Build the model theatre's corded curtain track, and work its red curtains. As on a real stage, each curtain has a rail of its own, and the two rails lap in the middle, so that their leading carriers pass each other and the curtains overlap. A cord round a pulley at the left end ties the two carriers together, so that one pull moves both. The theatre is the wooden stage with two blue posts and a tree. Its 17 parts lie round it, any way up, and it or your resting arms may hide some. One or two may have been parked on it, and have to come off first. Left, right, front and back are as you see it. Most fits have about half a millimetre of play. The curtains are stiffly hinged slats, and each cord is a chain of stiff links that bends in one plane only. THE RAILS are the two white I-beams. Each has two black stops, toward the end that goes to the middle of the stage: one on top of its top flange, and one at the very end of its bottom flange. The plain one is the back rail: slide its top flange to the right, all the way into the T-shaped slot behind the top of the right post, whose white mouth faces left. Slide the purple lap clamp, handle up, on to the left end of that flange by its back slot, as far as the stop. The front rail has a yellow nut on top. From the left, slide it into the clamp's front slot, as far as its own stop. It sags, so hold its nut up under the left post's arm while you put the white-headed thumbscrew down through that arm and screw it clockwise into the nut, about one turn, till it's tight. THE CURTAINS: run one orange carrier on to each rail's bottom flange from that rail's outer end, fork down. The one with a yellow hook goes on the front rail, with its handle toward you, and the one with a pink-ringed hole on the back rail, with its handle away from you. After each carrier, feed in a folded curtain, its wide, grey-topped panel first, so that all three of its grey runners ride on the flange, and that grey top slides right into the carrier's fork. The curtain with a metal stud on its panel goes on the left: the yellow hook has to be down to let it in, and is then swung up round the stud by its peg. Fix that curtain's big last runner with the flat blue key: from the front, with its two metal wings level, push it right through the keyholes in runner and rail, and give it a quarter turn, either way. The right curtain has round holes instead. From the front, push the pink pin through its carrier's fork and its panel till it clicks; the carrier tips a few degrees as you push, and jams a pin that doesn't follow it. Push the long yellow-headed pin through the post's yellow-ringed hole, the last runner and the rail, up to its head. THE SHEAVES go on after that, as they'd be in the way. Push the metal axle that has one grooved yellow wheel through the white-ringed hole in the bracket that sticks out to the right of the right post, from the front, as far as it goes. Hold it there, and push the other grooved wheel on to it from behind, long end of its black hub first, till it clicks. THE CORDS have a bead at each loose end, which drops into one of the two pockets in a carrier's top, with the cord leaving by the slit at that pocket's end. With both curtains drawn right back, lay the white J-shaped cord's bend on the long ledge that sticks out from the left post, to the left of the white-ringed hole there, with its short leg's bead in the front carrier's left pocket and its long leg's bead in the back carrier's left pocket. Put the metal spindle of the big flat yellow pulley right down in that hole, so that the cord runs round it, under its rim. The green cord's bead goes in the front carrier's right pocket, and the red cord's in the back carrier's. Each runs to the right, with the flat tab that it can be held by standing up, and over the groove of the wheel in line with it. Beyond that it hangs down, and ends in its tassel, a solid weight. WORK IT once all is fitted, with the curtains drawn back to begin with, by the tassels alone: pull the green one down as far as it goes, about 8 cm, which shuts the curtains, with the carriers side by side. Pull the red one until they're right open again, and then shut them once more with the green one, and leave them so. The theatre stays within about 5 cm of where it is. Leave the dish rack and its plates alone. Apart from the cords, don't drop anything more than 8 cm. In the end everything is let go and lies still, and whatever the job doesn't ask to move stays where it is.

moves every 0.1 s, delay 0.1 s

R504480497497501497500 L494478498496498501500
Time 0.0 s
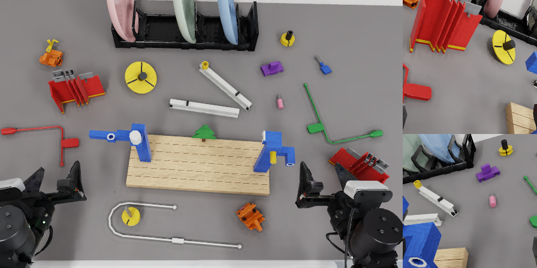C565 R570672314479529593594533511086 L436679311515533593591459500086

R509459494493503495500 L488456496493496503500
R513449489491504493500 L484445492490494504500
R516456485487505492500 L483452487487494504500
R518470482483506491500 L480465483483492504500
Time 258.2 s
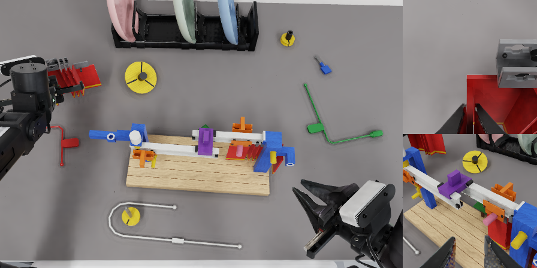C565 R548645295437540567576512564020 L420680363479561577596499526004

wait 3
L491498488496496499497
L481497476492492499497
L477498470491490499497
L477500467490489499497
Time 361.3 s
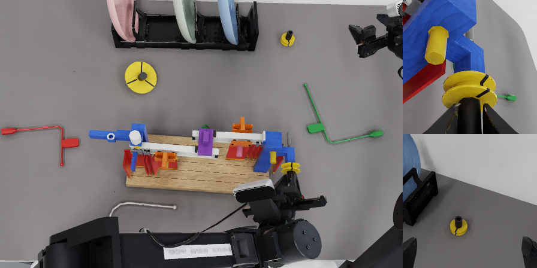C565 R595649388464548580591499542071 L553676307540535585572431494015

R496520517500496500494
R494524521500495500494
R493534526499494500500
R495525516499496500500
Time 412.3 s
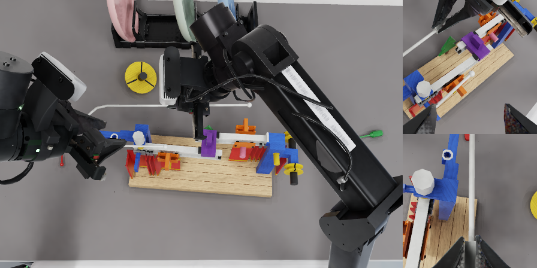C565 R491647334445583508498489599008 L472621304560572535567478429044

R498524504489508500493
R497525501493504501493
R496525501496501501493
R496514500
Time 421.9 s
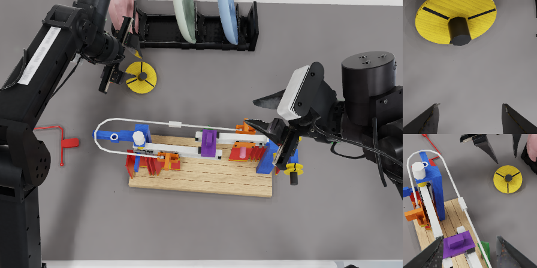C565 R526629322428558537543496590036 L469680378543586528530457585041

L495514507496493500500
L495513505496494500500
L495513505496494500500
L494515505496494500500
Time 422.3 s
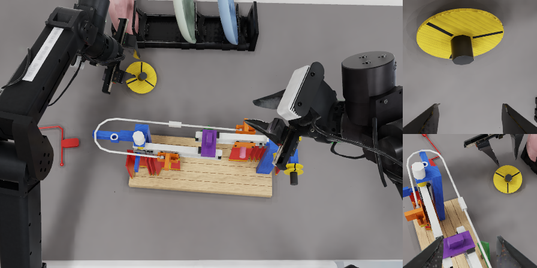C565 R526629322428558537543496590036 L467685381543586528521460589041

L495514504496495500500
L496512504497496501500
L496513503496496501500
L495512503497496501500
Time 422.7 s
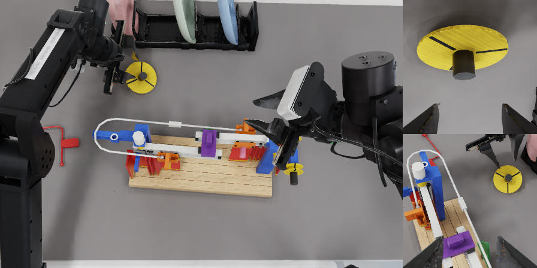C565 R526629322428558537543496590036 L466688382542586528515463592041

L495512503497495501500
L496510502497497501500
L497509500497498501500
L497507498
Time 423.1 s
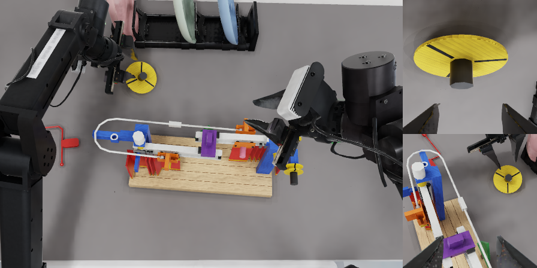C565 R526629322428558537543496590036 L466690383542586528512464593041

L497505498
L497505498
L497505498
L498505499
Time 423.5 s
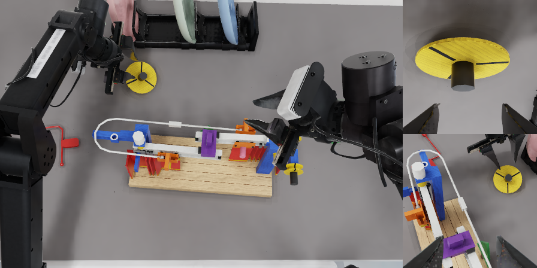C565 R526629322428558537543496590036 L465691383542587527511465593041

L499504499
L499502500
hold
hold
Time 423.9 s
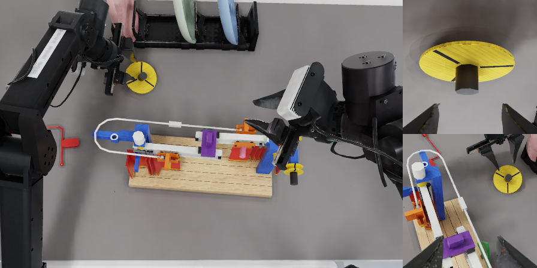C565 R526629322428558537543496590036 L465691383541587526511466594041

hold
hold
L503509502
L506516503501500501500
L508519504
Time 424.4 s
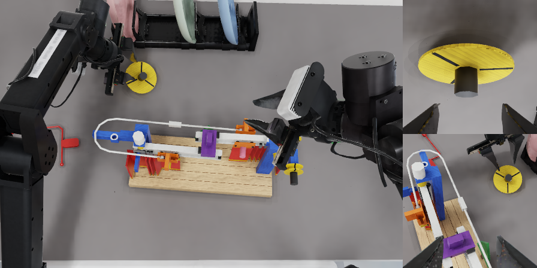C565 R526629322428558537543496590036 L465693383541587527511466594041

L506512503
L504508504
L504508504
L504510503
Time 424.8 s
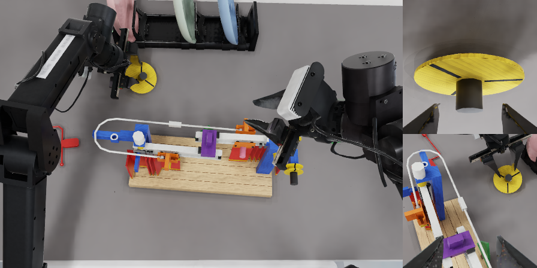C565 R526629322428558537543496590036 L467698384540587527511466593041

L504507502
L504506502
L504507503
L504508502
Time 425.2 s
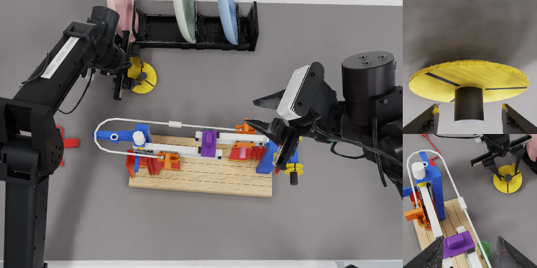C565 R526629322428558537543496590036 L468701385540587527511466593041

L504506502
L502502502
L502501501
hold
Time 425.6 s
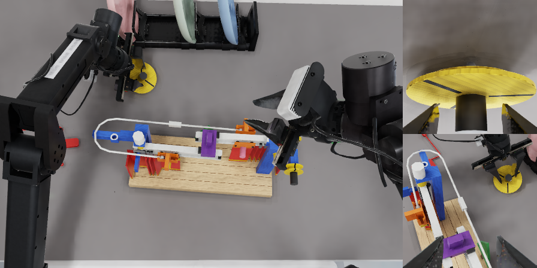C565 R526629322428558537543496590036 L469703385540588527511466593041

hold
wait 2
L501500501500499500460
L500500501500499500460
L500500500500500500474
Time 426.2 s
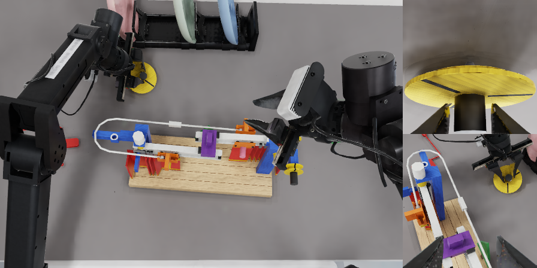C565 R526629322428558537543496590036 L469703386540588527511466593023

L500500500500500500481
L500500500500500500481
L500500500500500500481
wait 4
L500489500
L500478500
L500470499
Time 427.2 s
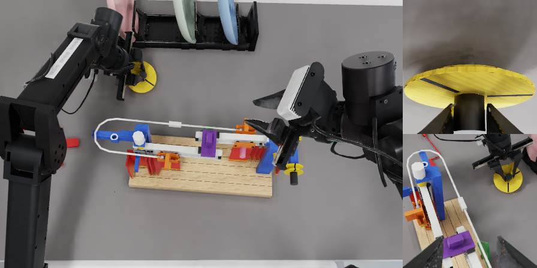C565 R526629322428558537543496590036 L469701386540588527511466593020

L500470497
L500481496
L500493496
L500500496
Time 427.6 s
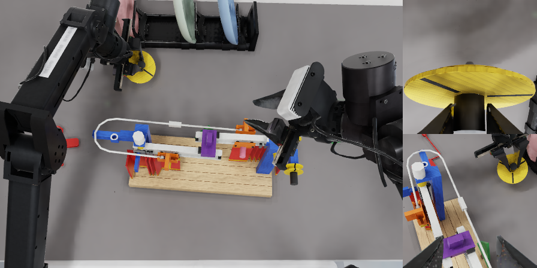C565 R526629322428558537543496590036 L469692386540587528511465593020

hold
hold
L500498500
L500498500
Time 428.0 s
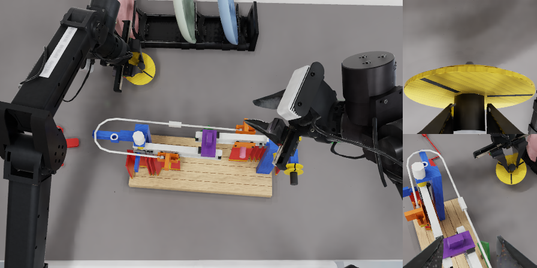C565 R526629322428558537543496590036 L469692386540588527511466594020

L500498500
L500498500
L500498500
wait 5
L501496497504506504490
L503491495507512507490
L504489494509517510490
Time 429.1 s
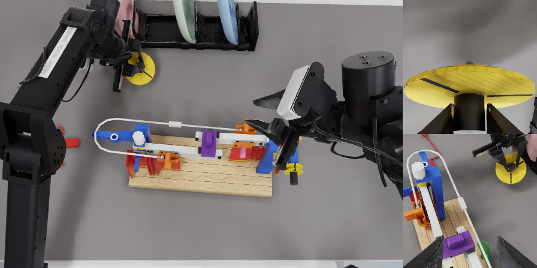C565 R526629322428558537543496590036 L470690385539588528515464592020

L504491492509518511490
L502491492509518511490
L502491493509518511490
L501492493509518511490
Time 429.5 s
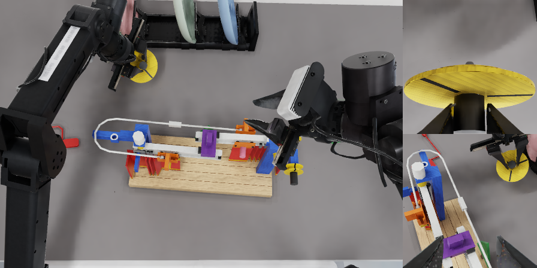C565 R526629322428558537543496590036 L472685382535589530539457582020

L501492492508518511490
L501491492508518511490
L501491492508518512490
L501491492508518512490
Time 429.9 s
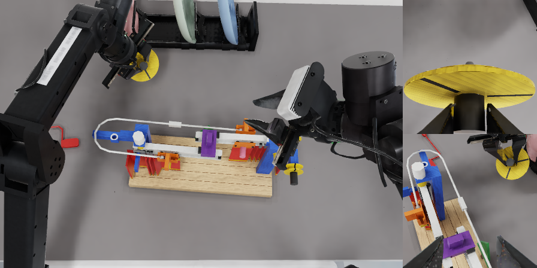C565 R526629322428558537543496590036 L473681379531590532560456566020

L501491492508518512490
L500491492508518512490
L500491492507518512490
L500491492507518512490
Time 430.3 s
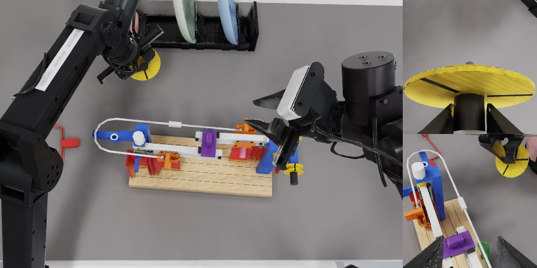C565 R526629322428558537543496590036 L474677376526590534579460546020

L500491492507518512490
L500491492507519512490
L499491492507519512490
L499491492507518513490
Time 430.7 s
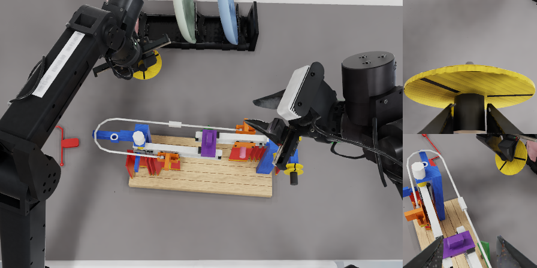C565 R526629322428558537543496590036 L475673372522591536592468524020

L499490493507518513490
L500490492507518512490
L499491492506518512490
L499490493506518513490
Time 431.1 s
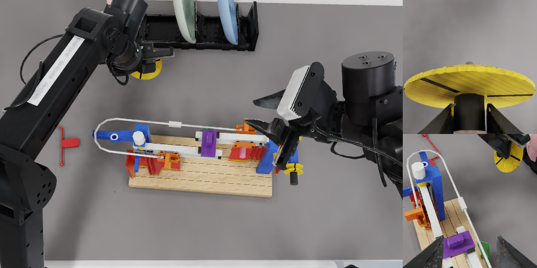C565 R526629322428558537543496590036 L475669368517590539598481500020

L499490492506518513490
L498490491506518513490
L498490492506517513490
L498490492506517513490
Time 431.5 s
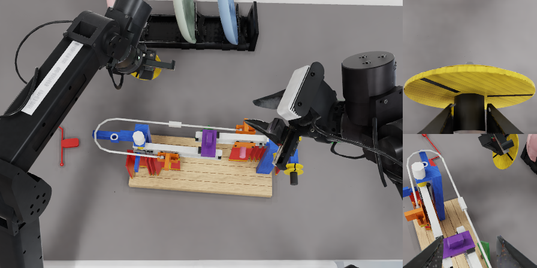C565 R526629322428558537543496590036 L475664364513590542597497477020

L499491492505518513490
L499490492505518514490
L498490492505517514490
L498490491505517514490
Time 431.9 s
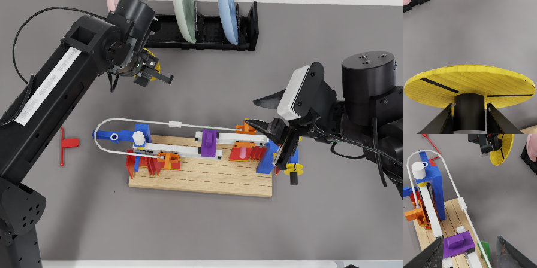C565 R526629322428558537543496590036 L475660360508589546589514457020

L498490491505517513490
L498490491505517514490
L498490492505517514490
L497490492504517514490
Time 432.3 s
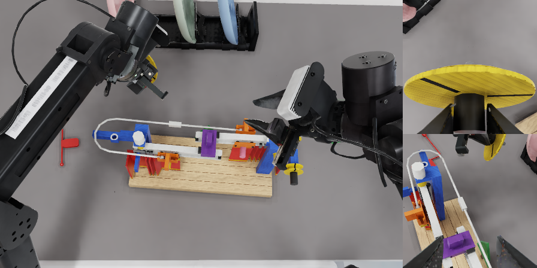C565 R526629322428558537543496590036 L474657356504587549574531441020

L497490492504517514490
L497490491504517514490
L498491491504517514490
L497490491503516515490
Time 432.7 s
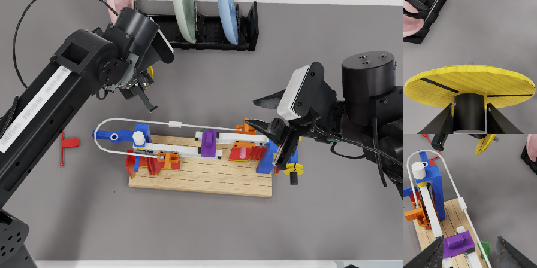C565 R526629322428558537543496590036 L472653352500585553554545429020

L497490491503516515490
L498494494502510509490
L500498499501505504490
hold
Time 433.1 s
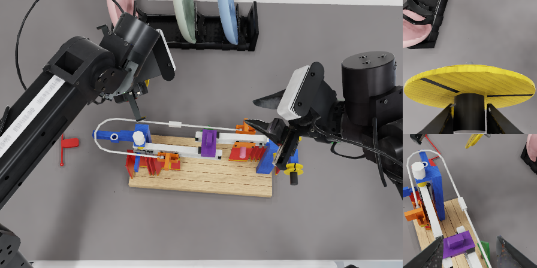C565 R526629322428558537543496590036 L471649349496583556534554423020

L501502501
L501502501
L501502501
L501500501
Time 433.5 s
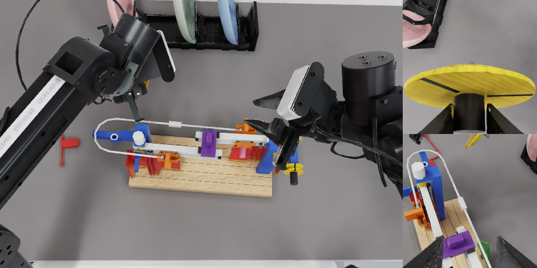C565 R526629322428558537543496590036 L471650349496583556533554422020

L501500501
hold
L499497497501505505490
L498494493502511510490
L496492490503515514490
L495491490503516515490
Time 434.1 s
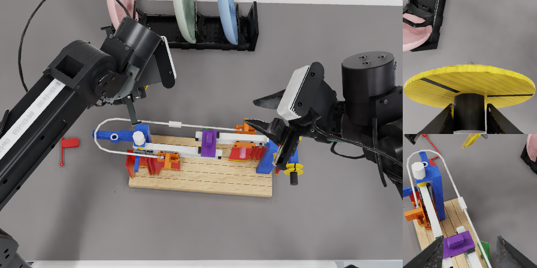C565 R526629322428558537543496590036 L471649347495582557522557421020

L495493491502516515490
L496495491502516515490
L496497491502516515490
L497497491501516515490
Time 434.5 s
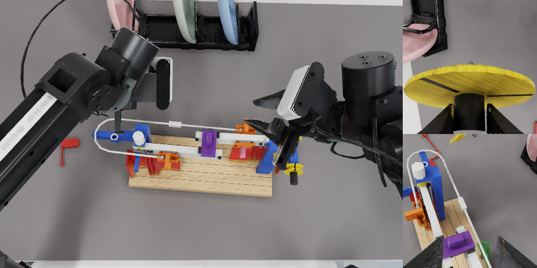C565 R526629322428558537543496590036 L469648343492579560494560420020

L497498491501516515490
L497500491501516514490
L497502491500516514490
L497503492500517514490
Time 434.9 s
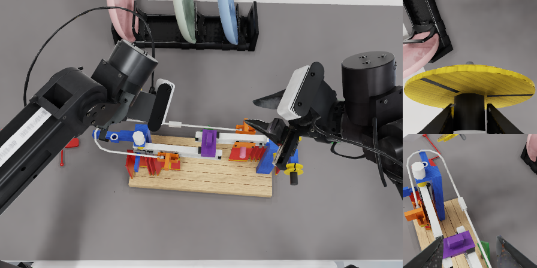C565 R526629322428558537543496590036 L467648340491577563468557425020

L498504492500517515490
L498504492500517515490
L498505492500516515490
L497506491500516515490
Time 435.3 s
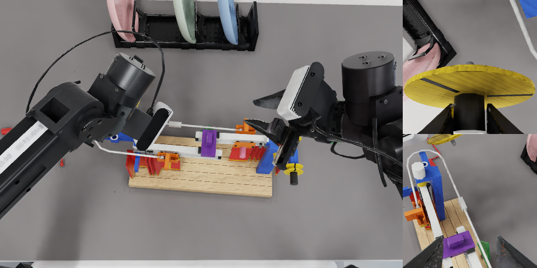C565 R526629322428558537543496590036 L466650337491576564443548434020

L497506491500517514490
L496505492500517514490
L497505493500515513490
L498505493500513513490
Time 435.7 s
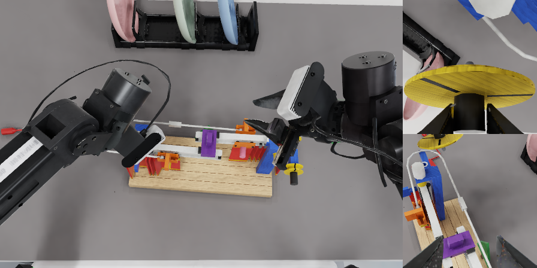C565 R526629322428558537543496590036 L465653334491575565424537447020

L498504493500512511490
L497503494500510510490
L497503495500509508490
L498503495500508508490
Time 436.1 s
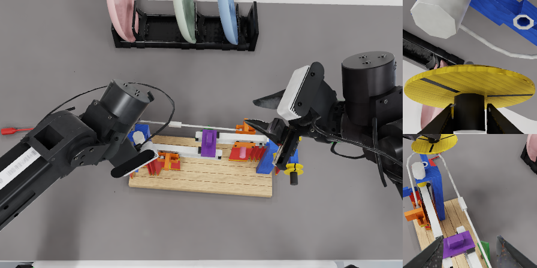C565 R526629322428558537543496590036 L464655332491574566413526459020

L498502496500507507490
L498502496500506506490
L497502496500506506490
L497502496500506506490
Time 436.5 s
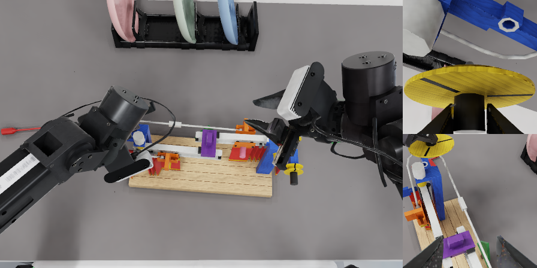C565 R526629322428558537543496590036 L463656330491574567408519466020

L497502496500505506490
L498502496500505505490
L498502496500505505490
L497502497500505505490
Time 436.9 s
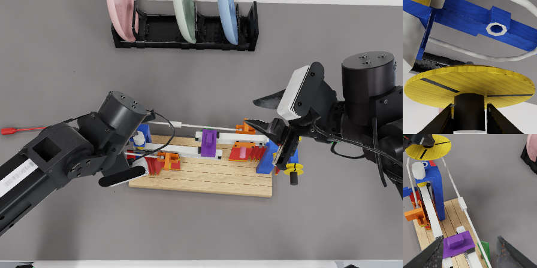C565 R526629322428558537543496590036 L463657329491573568405514472020

L497502497500505506490
L497502496500505506490
L497502496500505506490
L498502496500505505490
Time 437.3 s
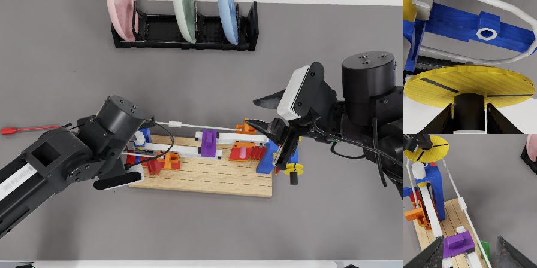C565 R526629322428558537543496590036 L462658328491573568403508479020

L498504497500505505490
L498505497500505505490
L498504497500504504490
L498505497501503504490
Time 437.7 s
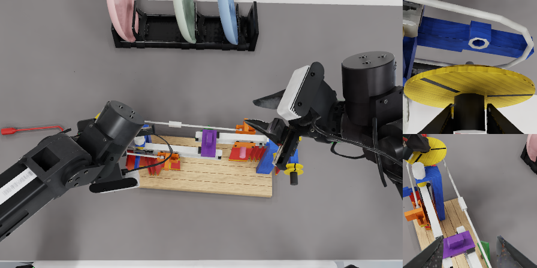C565 R526629322428558537543496590036 L462660328491572568401503484020

L498506497500503504490
L497505498500503504490
L498503498500502502490
hold
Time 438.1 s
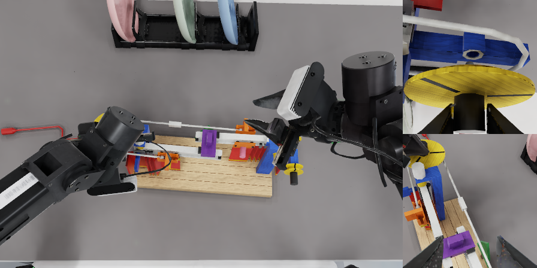C565 R526629322428558537543496590036 L462662327491572569401499488020

hold
hold
L498500499
hold
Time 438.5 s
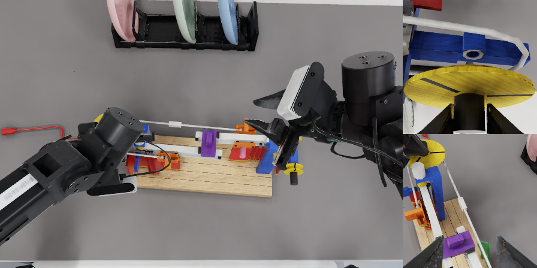C565 R526629322428558537543496590036 L462662327491571569401499488020

hold
hold
hold
L499502499
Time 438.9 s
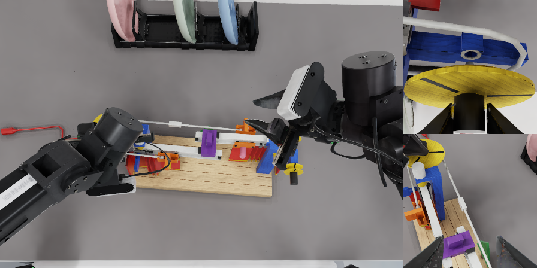C565 R526629322428558537543496590036 L461662327491572569401499488020

L499503500
L500504500
L501504501
L502504501
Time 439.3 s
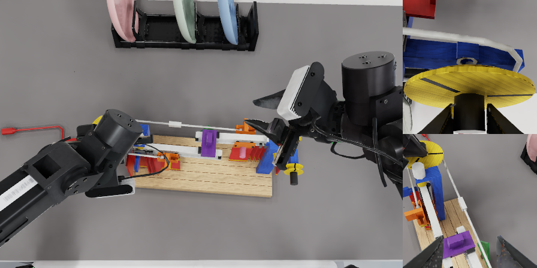C565 R526629322428558537543496590036 L461664326490572569401498488020

L501505501
L501506501
L500506501
L500505501
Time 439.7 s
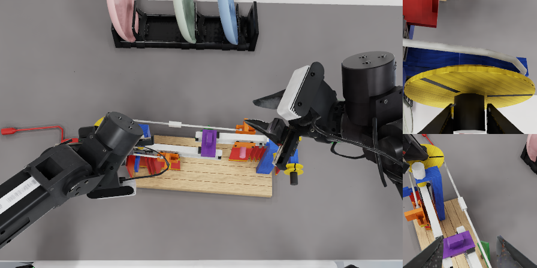C565 R526629322428558537543496590036 L461666326491572569401499488020

L500505501
L500504501
L500503501
L500503501
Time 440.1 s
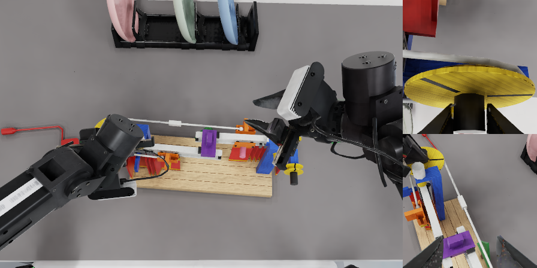C565 R526629322428558537543496590036 L461667327491572569401499488020

L500503500
L500503501
L500503501
L500503501
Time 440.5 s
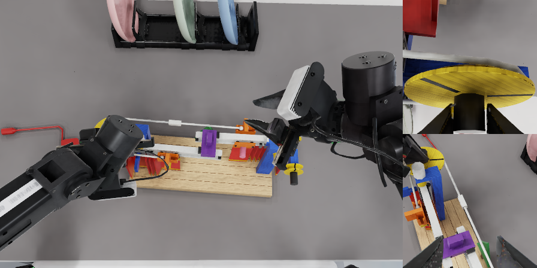C565 R526629322428558537543496590036 L461668326491571570401499488020

L500503500
L500503501
L500503500
L501502500
L501502500
hold
L501502500499504500490
L501502500499508500490
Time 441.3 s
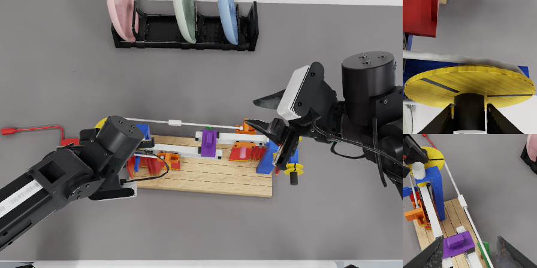C565 R526629322428558537543496590036 L461668326491571570401499489020

L501502501499510500490
L501502501500510500490
L501502500500510501490
L501502501499510501490
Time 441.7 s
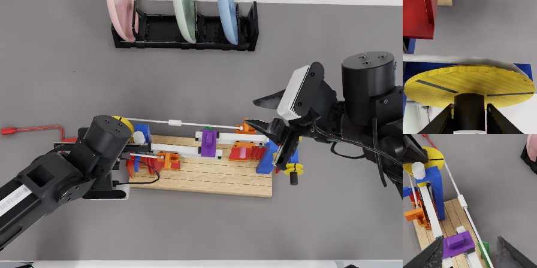C565 R526629322428558537543496590036 L461668327500571570400499500020

L501502501499510500490
L501502500500510500490
L501503500500510501490
L501503500500510501490
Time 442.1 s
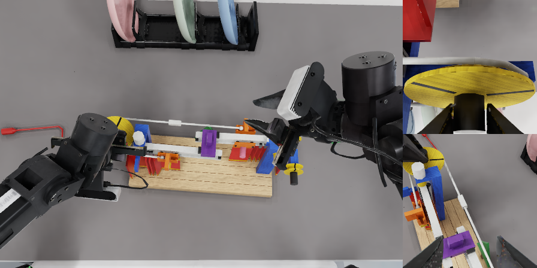C565 R526629322428558537543496590036 L461668327509571570401500512020

L501503500499507501490
L501503500499503500490
L501503500
L501503500
